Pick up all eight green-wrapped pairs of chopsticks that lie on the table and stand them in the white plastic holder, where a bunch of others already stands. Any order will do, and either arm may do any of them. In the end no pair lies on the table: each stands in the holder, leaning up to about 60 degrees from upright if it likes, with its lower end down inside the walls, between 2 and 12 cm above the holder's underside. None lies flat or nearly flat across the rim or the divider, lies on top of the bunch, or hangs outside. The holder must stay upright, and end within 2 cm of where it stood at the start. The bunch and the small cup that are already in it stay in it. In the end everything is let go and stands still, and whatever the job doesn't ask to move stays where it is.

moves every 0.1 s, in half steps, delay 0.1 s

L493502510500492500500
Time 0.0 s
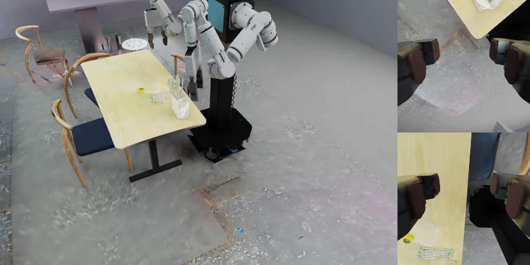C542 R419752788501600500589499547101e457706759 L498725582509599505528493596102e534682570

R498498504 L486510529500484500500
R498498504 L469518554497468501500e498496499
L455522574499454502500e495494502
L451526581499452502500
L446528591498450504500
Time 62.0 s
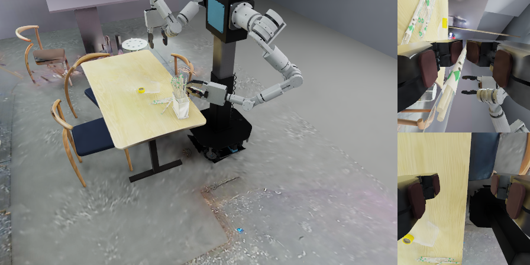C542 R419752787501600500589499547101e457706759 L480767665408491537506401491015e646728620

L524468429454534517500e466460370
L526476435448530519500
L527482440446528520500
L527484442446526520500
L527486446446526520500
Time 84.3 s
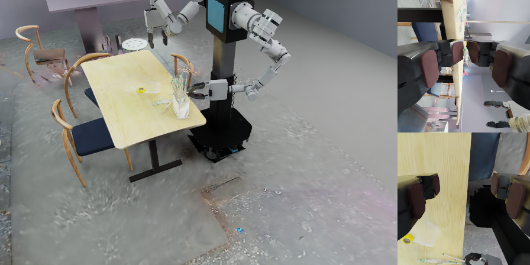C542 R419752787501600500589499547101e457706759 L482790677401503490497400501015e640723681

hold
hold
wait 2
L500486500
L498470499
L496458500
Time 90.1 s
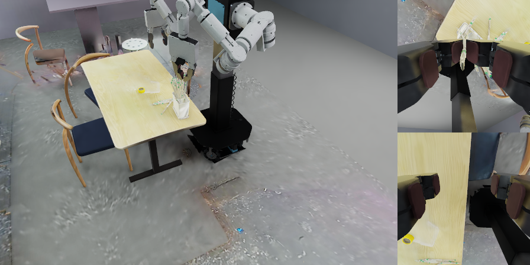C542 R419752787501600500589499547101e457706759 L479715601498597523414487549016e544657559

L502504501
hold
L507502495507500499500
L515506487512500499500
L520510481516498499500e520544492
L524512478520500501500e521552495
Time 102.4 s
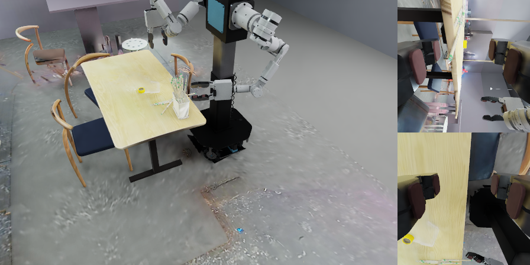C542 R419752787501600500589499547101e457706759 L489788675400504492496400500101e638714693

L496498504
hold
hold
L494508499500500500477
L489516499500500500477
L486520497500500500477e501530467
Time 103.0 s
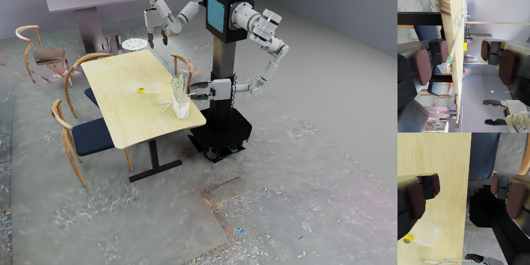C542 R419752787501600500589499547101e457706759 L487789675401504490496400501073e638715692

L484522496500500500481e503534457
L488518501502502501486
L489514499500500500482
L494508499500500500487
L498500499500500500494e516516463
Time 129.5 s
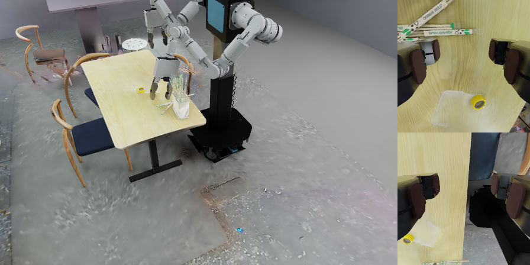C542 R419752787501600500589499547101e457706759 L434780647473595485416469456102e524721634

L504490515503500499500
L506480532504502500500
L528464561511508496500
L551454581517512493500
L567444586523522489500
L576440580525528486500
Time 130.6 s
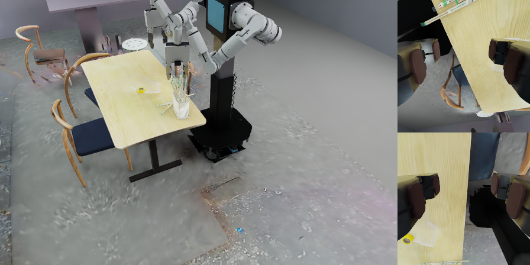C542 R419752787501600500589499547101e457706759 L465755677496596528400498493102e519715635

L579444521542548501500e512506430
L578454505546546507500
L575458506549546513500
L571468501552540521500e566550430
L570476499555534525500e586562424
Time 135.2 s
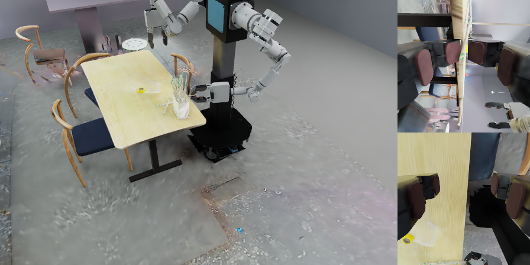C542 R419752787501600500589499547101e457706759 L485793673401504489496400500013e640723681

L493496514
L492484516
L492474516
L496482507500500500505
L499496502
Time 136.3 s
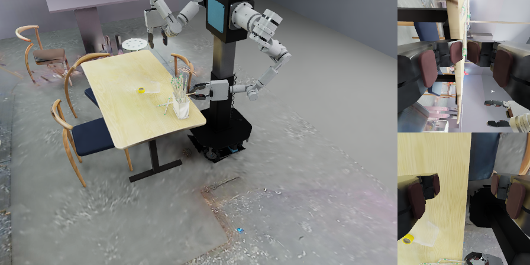C542 R419752787501600500589499547101e457706759 L484791678401504490496400500015e640722682

L500510500
L500506500
L500504500500500500508
L500502500500500500508
L500500500500500500512
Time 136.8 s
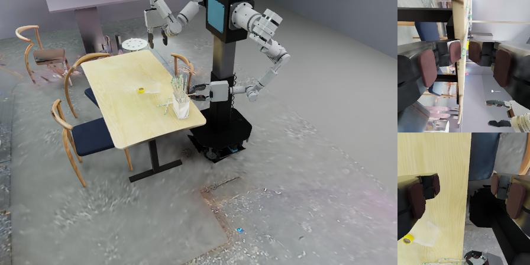C542 R419752787501600500589499547101e457706759 L484793678401504490496400500019e639723681

L500500500500500500515e506504487
Le506504487
L499500502500500500507
hold
hold
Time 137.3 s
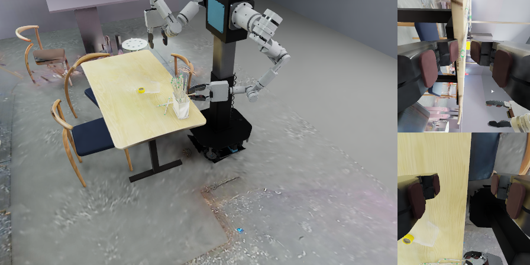C542 R419752787501600500589499547101e457706759 L484793677401503490497400500028e639724680

L501500498500500500507
hold
hold
L500500500500500500506
hold
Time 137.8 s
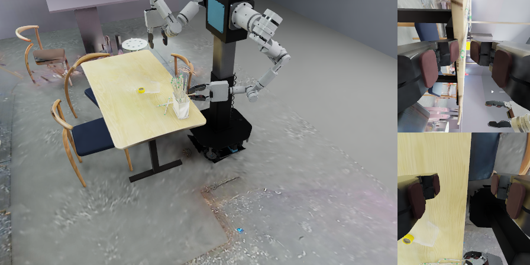C542 R419752787501600500589499547101e457706759 L483793677401503490497400500032e640724680

hold
L500500500500500500505
L500500500500500500506
hold
hold
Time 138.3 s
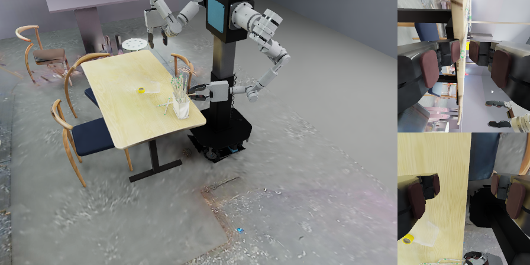C542 R419752787501600500589499547101e457706759 L483793677401503490497400500026e640724680

L500500500500500500507
hold
hold
L500500500500500500508
hold
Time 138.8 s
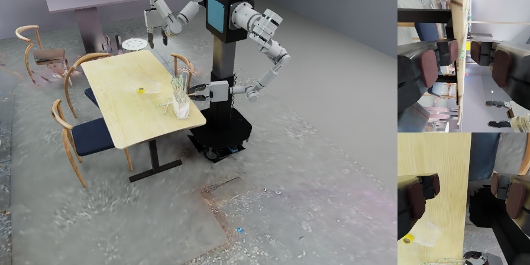C542 R419752787501600500589499547101e457706759 L483793677401503490497400500033e640724680

hold
L500500500500500500507
hold
hold
L500500500500500500505
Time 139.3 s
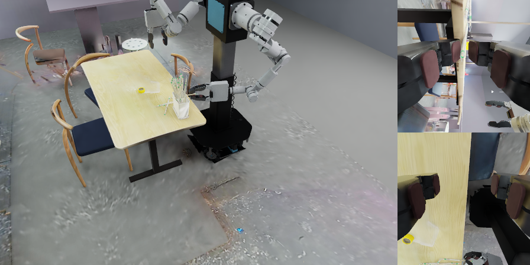C542 R419752787501600500589499547101e457706759 L483793677401503490497400500028e640724680

hold
hold
hold
L500500500500500500507
hold
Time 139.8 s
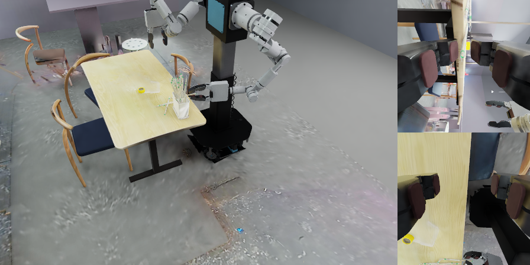C542 R419752787501600500589499547101e457706759 L483793677401503490497400500032e640724680

hold
L500500500500500500508
hold
hold
L500500500500500500507
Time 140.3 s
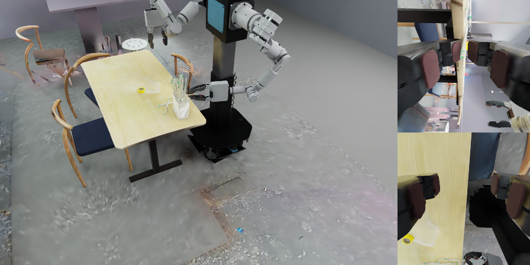C542 R419752787501600500589499547101e457706759 L483793677401503490497400500029e640724680

hold
hold
L500500500500500500505
hold
hold
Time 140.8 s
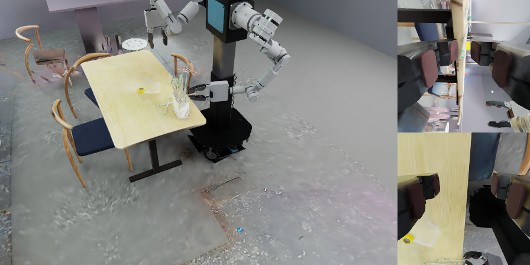C542 R419752787501600500589499547101e457706759 L483793677401503490497400500030e640724680

hold
L500500500500500500507
hold
hold
L500500500500500500508
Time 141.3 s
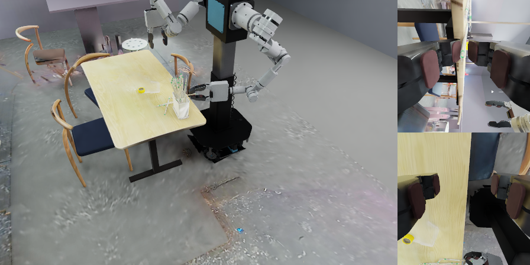C542 R419752787501600500589499547101e457706759 L483793677401503490497400500029e640724680

hold
hold
L500500500500500500507
hold
hold
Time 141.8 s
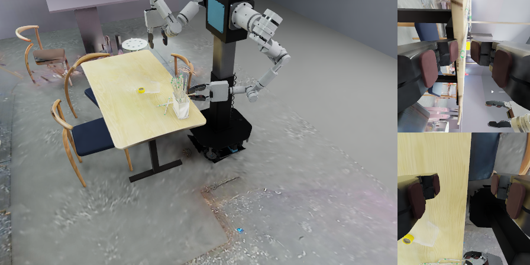C542 R419752787501600500589499547101e457706759 L483793677401503490497400500029e640724680

L500500500500500500505
hold
hold
hold
L500500500500500500507
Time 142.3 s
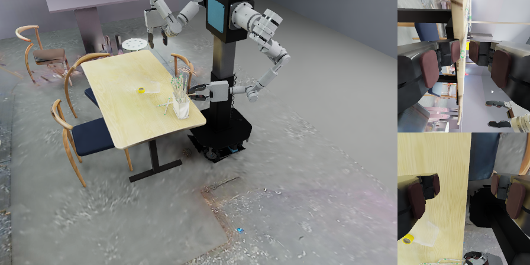C542 R419752787501600500589499547101e457706759 L483793677401503490497400500030e640724680

hold
hold
L500500500500500500508
hold
hold
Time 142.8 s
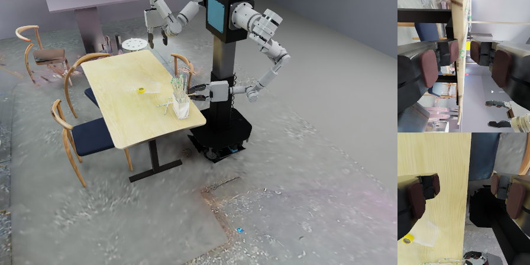C542 R419752787501600500589499547101e457706759 L483793677401503490497400500028e640724680

L500500500500500500507
hold
hold
L500500500500500500505
L500500500500500500505
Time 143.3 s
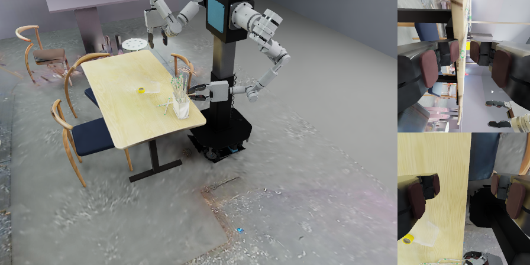C542 R419752787501600500589499547101e457706759 L483793677401503490497400500032e640724680

hold
hold
L500500500500500500507
hold
hold
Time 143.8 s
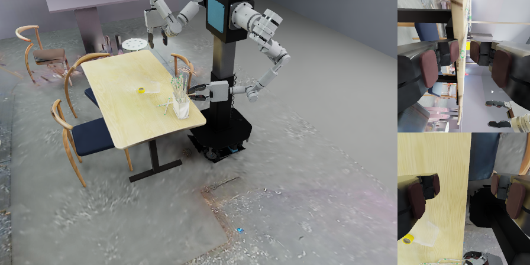C542 R419752787501600500589499547101e457706759 L483793677401503490497400500027e640724680

L500500500500500500508
hold
hold
L500500500500500500505
hold
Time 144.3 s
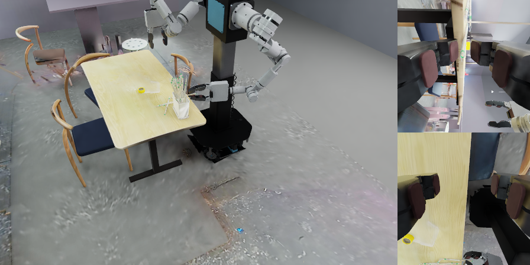C542 R419752787501600500589499547101e457706759 L483793677401503490497400500033e640724680

hold
L500500500500500500505
L500500500500500500506
hold
hold
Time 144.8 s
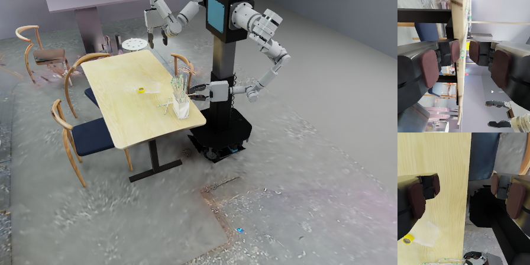C542 R419752787501600500589499547101e457706759 L483793677401503490497400500026e640724680

L500500500500500500508
hold
hold
L500500500500500500507
hold
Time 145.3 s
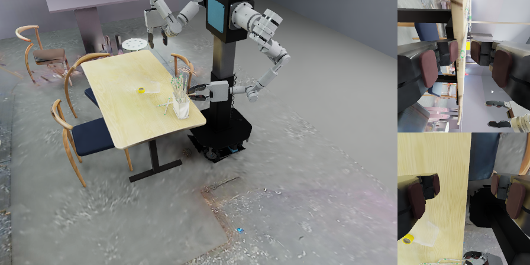C542 R419752787501600500589499547101e457706759 L483793677401503490497400500033e640724680

hold
L500500500500500500506
hold
hold
hold
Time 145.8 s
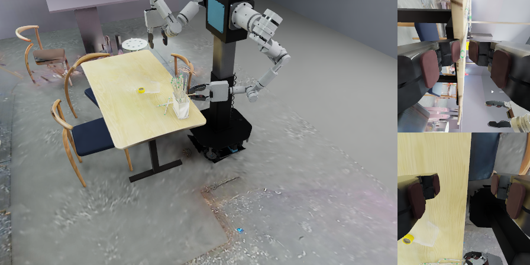C542 R419752787501600500589499547101e457706759 L483793677401503490497400500027e640724680

L500500500500500500506
hold
hold
L500500500500500500508
hold
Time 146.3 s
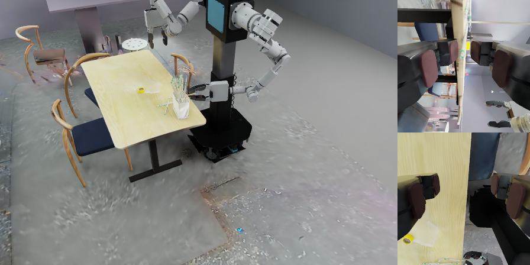C542 R419752787501600500589499547101e457706759 L483793677401503490497400500032e640724680

hold
L500500500500500500508
hold
hold
L500500500500500500505
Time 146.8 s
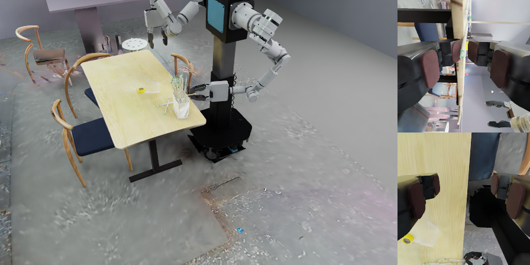C542 R419752787501600500589499547101e457706759 L483793677401503490497400500029e640724680

hold
hold
L500500500500500500505
L500500500500500500506
hold
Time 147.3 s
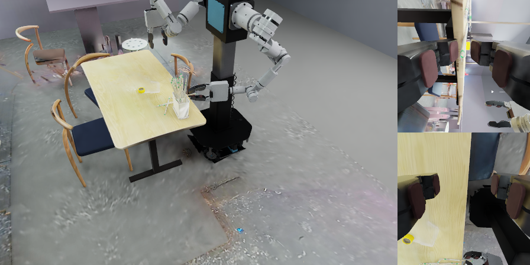C542 R419752787501600500589499547101e457706759 L483793677401503490497400500031e640724680

hold
L500500500500500500508
hold
hold
L500500500500500500508
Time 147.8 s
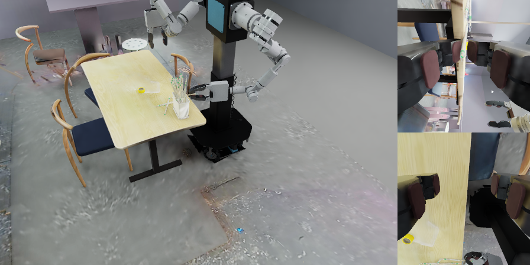C542 R419752787501600500589499547101e457706759 L483793677401503490497400500028e640724680

hold
hold
L500500500500500500506
hold
hold
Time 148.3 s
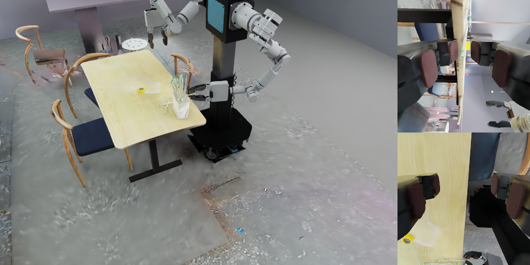C542 R419752787501600500589499547101e457706759 L483793677401503490497400500030e640724680

hold
L500500500500500500506
hold
hold
L500500500500500500507
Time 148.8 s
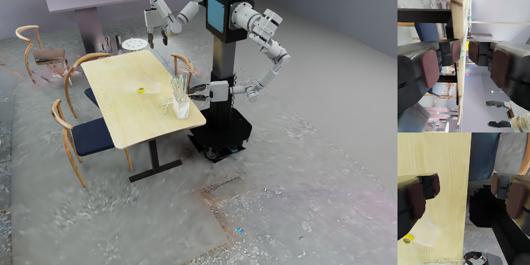C542 R419752787501600500589499547101e457706759 L483793677401503490497400500030e640724680

hold
hold
L500500500500500500508
hold
hold
